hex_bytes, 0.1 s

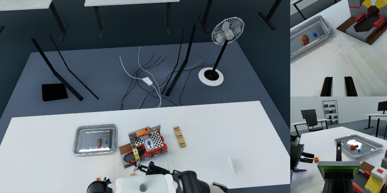R -44 1248 269, -94 10 34, 34 9 93, 14. L -299 1345 210, 14 44 89, 90 32 -30, 16. Camera 1426, -1 82 57, 100 2 0

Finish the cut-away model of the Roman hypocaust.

800800800800800800FFF75E7777F280A741757A8B
